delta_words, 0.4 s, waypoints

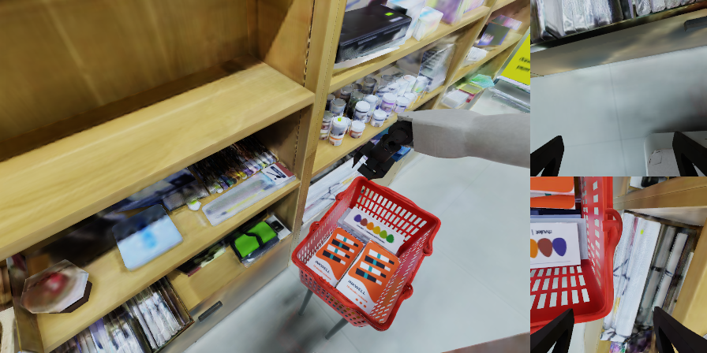R 329 667 579, -24 96 11, -73 -26 63, 63. L -292 921 -40, -33 87 37, 86 12 49, 83. Base. Head -34 50. Camera 372, 0 77 64, 100 0 0

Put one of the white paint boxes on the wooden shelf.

R right 66 down 32 near 59 tipnear 7 tipright 8 close 16 L tipaway 0 close 1 B500500501
